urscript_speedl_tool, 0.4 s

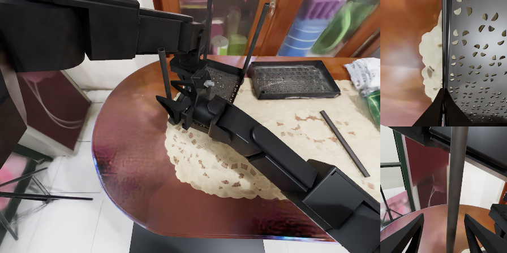R -57 314 279, -84 -2 55, 55 1 84, 55. L -12 433 412, -7 99 -14, 91 0 -42, 2. Base. Camera 487, -1 87 50, 100 1 0

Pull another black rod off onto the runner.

speedl(in_tool([-0.001, 0.004, 0.011, 0.00, -0.01, -0.01]), a=5) # right
rq_move(111) # right
speedl(in_tool([0.000, 0.000, 0.000, 0.00, 0.00, 0.00]), a=5) # left
rq_move(255) # left
set_base([0.000, 0.000, 0.000])
